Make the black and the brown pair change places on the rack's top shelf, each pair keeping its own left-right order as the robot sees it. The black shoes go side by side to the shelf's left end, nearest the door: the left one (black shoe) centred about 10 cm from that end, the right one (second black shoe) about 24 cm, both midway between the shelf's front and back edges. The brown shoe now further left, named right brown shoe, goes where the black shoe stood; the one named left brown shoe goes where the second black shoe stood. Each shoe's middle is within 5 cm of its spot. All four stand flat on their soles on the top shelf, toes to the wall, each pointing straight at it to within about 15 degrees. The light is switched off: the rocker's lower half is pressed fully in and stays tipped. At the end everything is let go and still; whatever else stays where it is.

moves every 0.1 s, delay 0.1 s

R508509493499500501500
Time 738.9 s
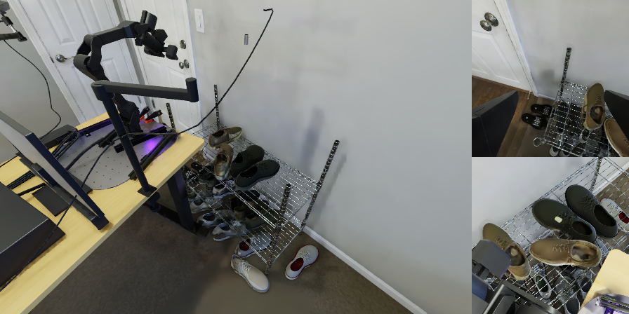C542 R416584541534565567589501454086

R517518486498501502500
R528529477496501503491
R534536471495501504491
R538541467494501505491
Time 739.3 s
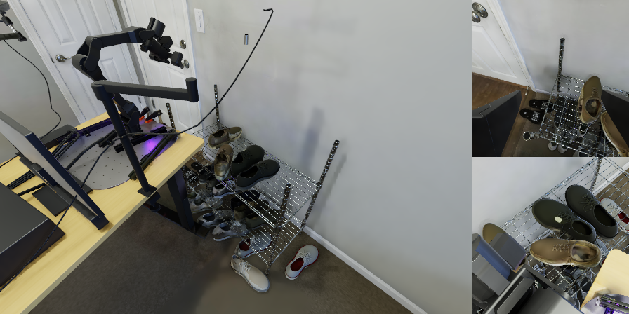C542 R426594532532570564588503452073

R539541467494501505500
R539541466493502504490
R540540466491504502500
R540540466490504502491
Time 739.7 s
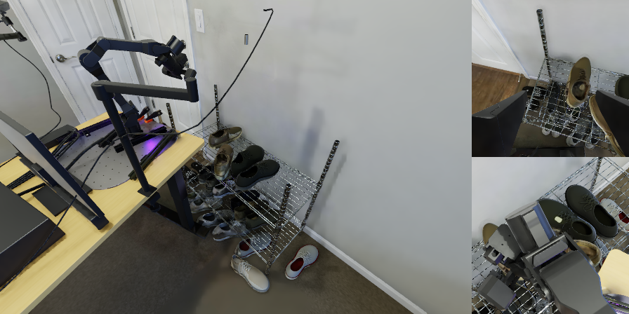C542 R441611519530578555586504449061

R540541467490504503500
R540541466491503504491
R540540466491503505500
R540540465492502505491
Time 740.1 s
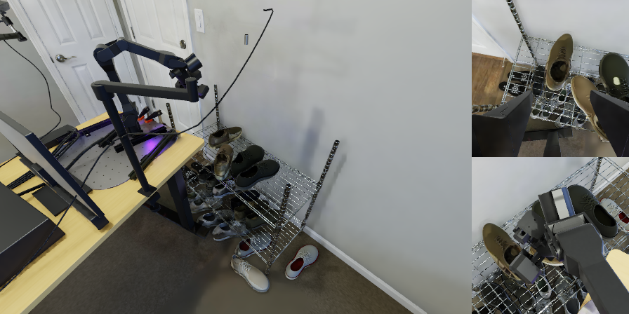C542 R457627505527586543583502444052

R540540467493501505500
R540540466494501505491
R541539466495501505500
R541540466496500506491
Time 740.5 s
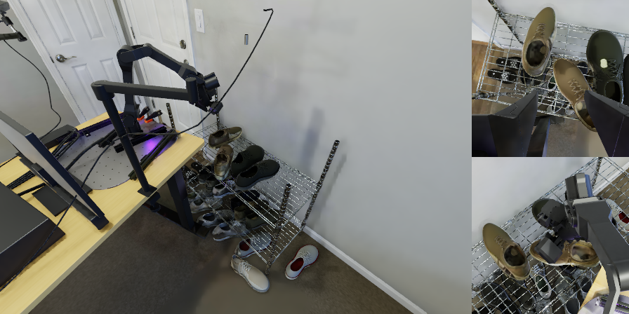C542 R471642493522591536582503443043

R541539466496500506500
R540540466497500505489
R539541467498501505495
R538545469499501504491
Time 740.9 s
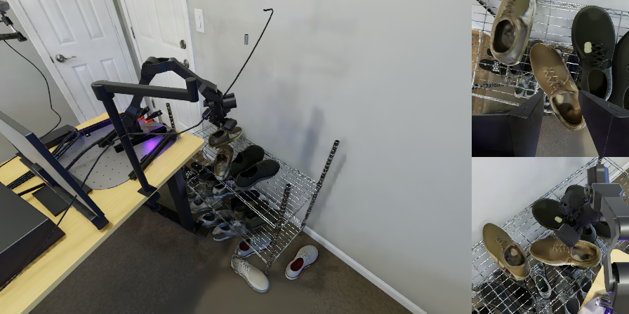C542 R487658479514594532582507443030

R536546470499501504500
R528550476499500503500
R521553483498500502500
R510546493
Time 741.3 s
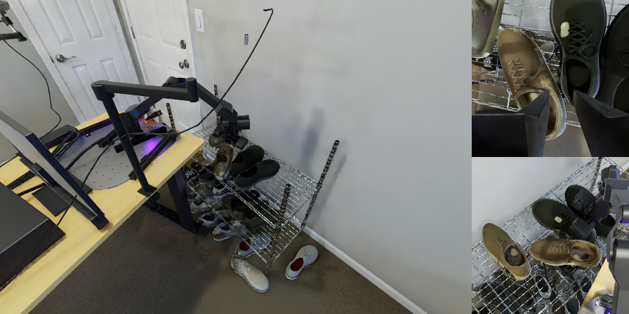C542 R500681468509595531581511442024

R504535498
R502517500
R501505500
R502498499
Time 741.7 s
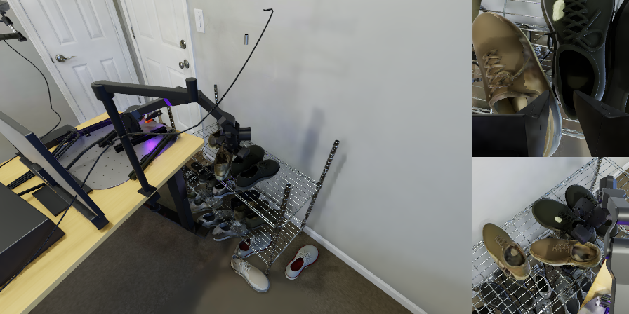C542 R500690468509595530581511442024

hold
hold
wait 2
R502510504500499500500
R504521509500497500500
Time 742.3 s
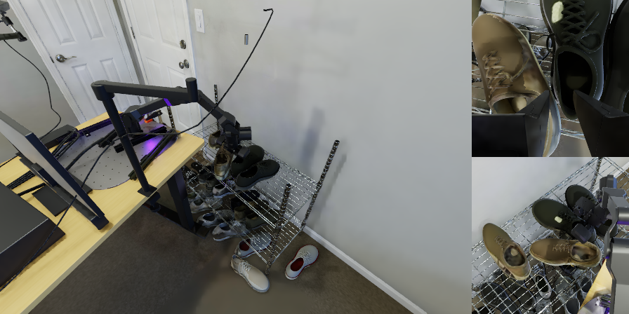C542 R501691468509595530581510442024

R503528512500496500500
R504528510
R504526510
R503525508
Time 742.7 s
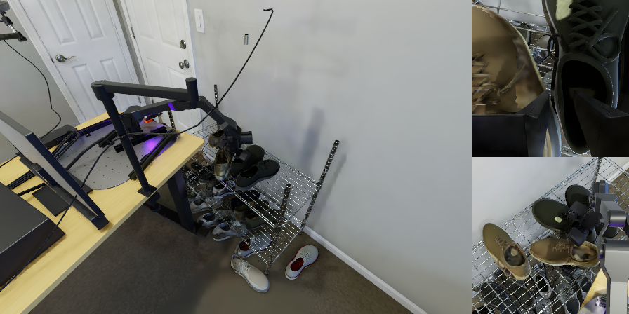C542 R502700472508595530583510445024

R502524507
R503522507
R501513504500499500475
R500505502500499500475
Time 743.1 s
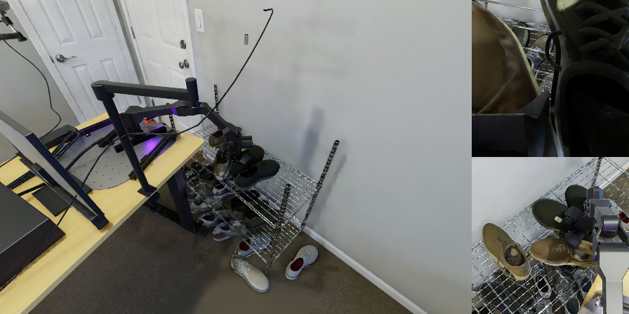C542 R503709475508595530583510445017

R500500500500500500489
R501500500500500500494
R500500500500500500494
R500500500500500500494
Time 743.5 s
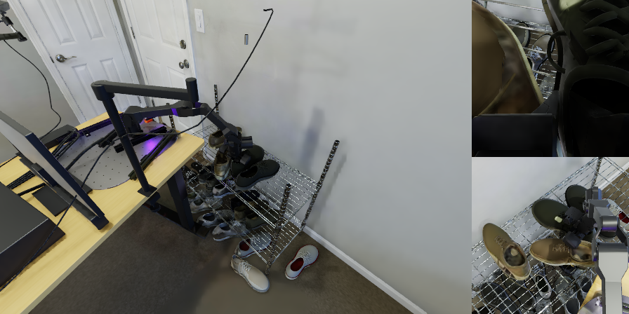C542 R503710475508595530583511445006

R500487500501500498494
R500474501502501497494
R500458500501502495494
R501448500501503494494
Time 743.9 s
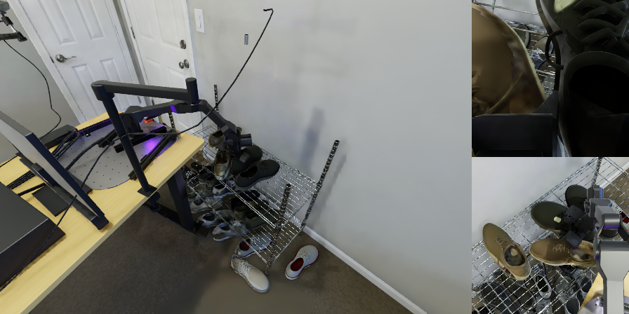C542 R502702475511594531583509445005

R500446500501503494494
R501446500501503494494
R500457501501502495494
R501466501501502496494
